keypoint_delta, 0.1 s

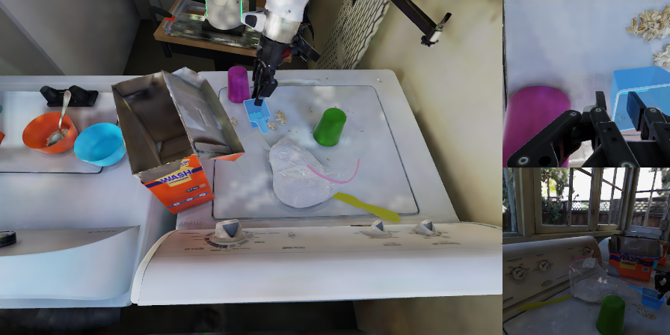R 21 508 487, -25 93 -28, 24 -22 -94, 28. Camera 555, 1 89 46, 100 -1 0

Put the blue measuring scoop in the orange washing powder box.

R500500500501499496498501505
